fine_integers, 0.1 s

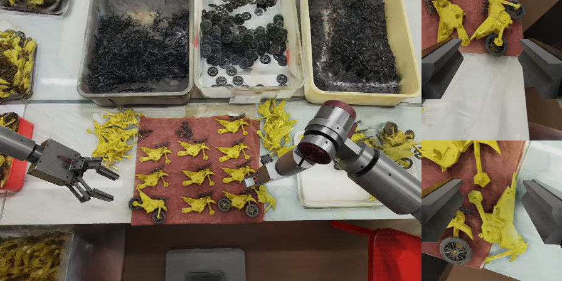R 405 -178 23, 0 13 -99, 27 -95 -12, 52. L 385 241 95, -27 -58 -77, -95 4 30, 51. Camera 282 -30 820, 31 -1 -95, -2 -100 0
40472,-17766,2343,-29863,-4130,-198,5188,38486,24108,9529,17907,-16961,2872,5102

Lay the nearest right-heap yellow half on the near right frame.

40479,-17744,2069,-29866,-4187,-198,5256,38473,24119,9513,17915,-16963,2856,5206
